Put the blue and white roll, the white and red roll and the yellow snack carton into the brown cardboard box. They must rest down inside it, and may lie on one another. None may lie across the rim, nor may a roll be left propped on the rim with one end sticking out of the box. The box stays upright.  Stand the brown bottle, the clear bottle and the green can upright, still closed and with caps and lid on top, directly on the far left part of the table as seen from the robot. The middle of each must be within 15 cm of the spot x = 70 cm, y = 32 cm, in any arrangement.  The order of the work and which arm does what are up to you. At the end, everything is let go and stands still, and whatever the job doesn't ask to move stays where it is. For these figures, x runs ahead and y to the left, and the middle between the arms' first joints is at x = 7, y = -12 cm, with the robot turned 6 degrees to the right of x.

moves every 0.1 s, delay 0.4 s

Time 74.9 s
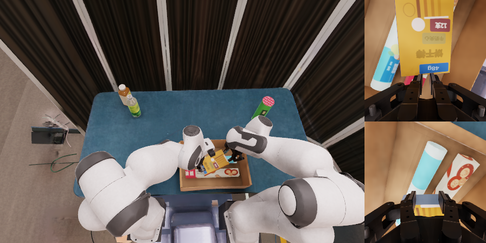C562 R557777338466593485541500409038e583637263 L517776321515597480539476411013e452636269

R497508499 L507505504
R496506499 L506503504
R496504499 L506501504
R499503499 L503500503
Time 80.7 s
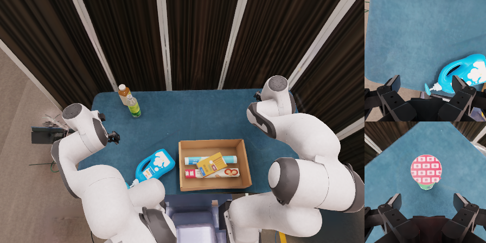C562 R609739398524592531577501436085e579637273 L404734338503600502596497526085e466646237

R505506508502498498500 L480494495499494501500
R504505507502499498500 L485496496499495501500
R503501506 L490498497499497501500
R501504503 L494499498
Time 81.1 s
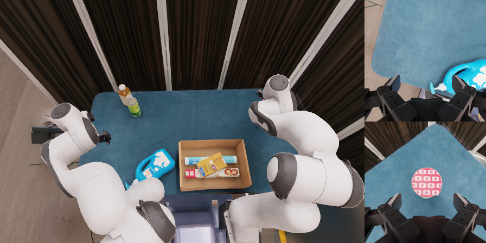C562 R613739403527590535579500438085e579637276 L396731336501600501593498536085e466645240

R500507502 L495499499
R499509502 L495499499
R499509501 L495499498499499501500
R499508501 L495500498
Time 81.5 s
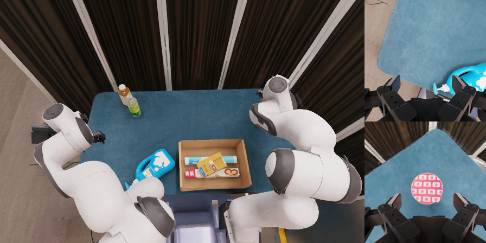C562 R614740405529588537579500439085e579637279 L391730334501600501591499541085e466644242

R499506501 L496500499
R499504501 L497500499
L497500499
L497500499
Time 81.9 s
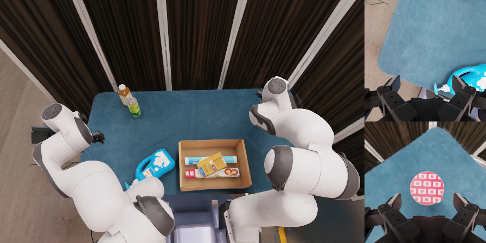C562 R614743405529589537579500439085e579638281 L390730334500600501591499541085e466644243

L497500499
hold
hold
hold
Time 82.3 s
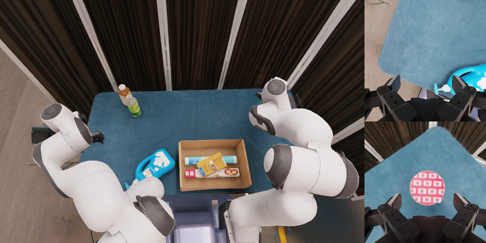C562 R614744405529588537579500439085e579638282 L390730334500600501591499541085e466644243

hold
R505513506
R510526512
R510525512
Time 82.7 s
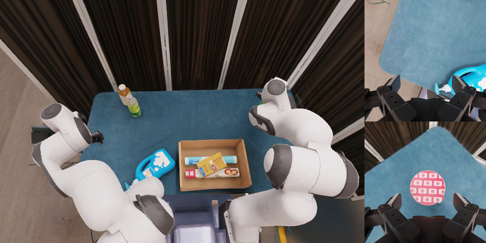C562 R614744405528588537579500439085e578638284 L389730334500600501591500541085e466643243

R506514509
R503505505
R503506504
R503508504
R501502503500499500460
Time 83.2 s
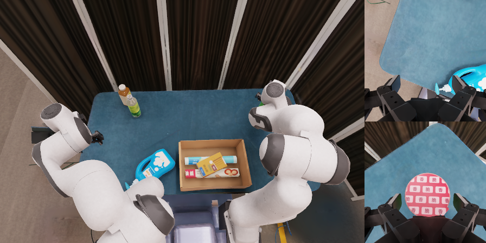C562 R617753408529588537579500439085e578640291 L389730334500600501591500541085e466643243

R501499501500500500460
R500499500500500500460
R500500500500500500460
R500500500500500500460
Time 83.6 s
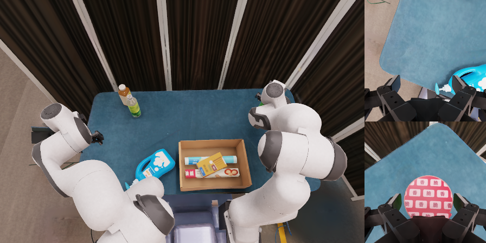C562 R618755410528588537580500439081e578641294 L389730334500600501591500542085e466643243

R500500500500500500460
R500499500500500500460
R500499500500500500460
hold
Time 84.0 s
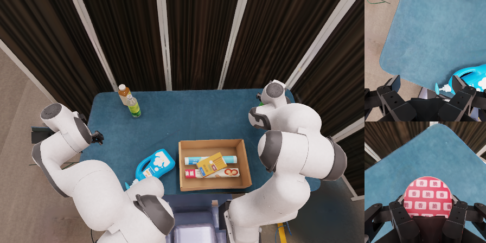C562 R618755410529588537580500439059e578641294 L389730334500600501591500542085e466643243

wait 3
R500475500
R500451500
R500458499
R499489498
R498513501
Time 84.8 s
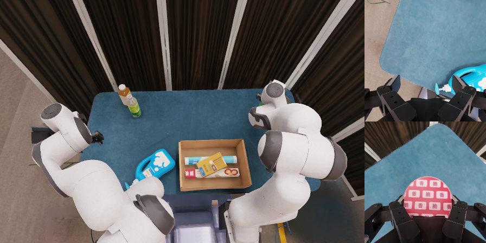C562 R618753410529588538580500439058e578640291 L389730334500600501591500542085e466643243

R499506503
R501496501
hold
R499504500
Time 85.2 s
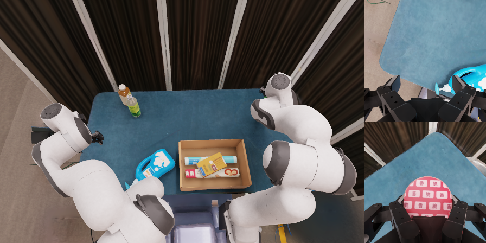C562 R618742409529588537580500439058e578638284 L389730334500600501591500542085e466643243

R499502501
hold
hold
hold
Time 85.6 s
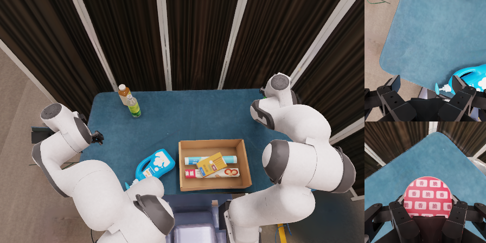C562 R618743409529588537579500439058e578639285 L389730334500600501591500542085e466643243

R485500500500497500490
R470500500500494500490
R460500498500492500490
R464500497500493500490
R467500497500493500490
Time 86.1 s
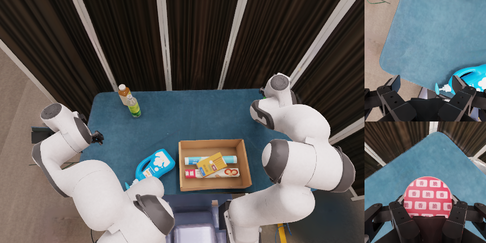C562 R617743410528588538580500440058e578638285 L389730334500600501591500542085e466643243

R465500498500493500490
R464500498500493500490
R466499498500493500490
R466500498501493500490
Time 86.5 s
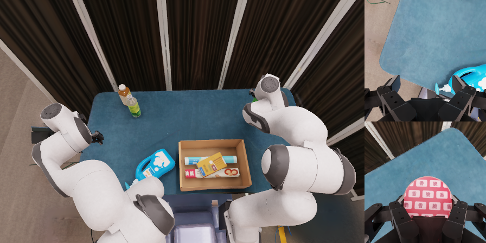C562 R603743409524588540586500449058e577638282 L389730334500600501591500542085e466643243

R465500498501493500490
R465500498500493500490
R465500498500493500490
R465499498500493500490
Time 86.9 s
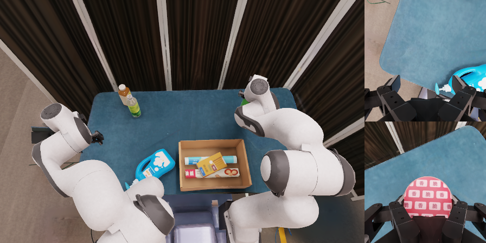C562 R586743409519588543592500460058e576637280 L389730334500600501591500542085e466643243

R465500497500493500490
R465500498500493500490
R465500498500493500490
R465500499500493500490
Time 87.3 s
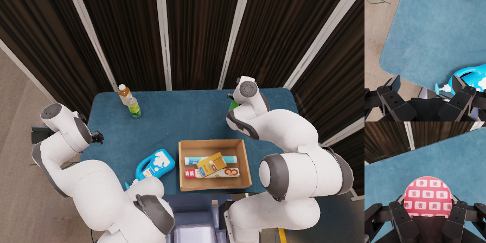C562 R571743408514588545595500470058e574637279 L389730334500600501591500542085e466643243

R465500499500493500490
R465501500500493500490
R465501500500493500490
R465501500500493500490
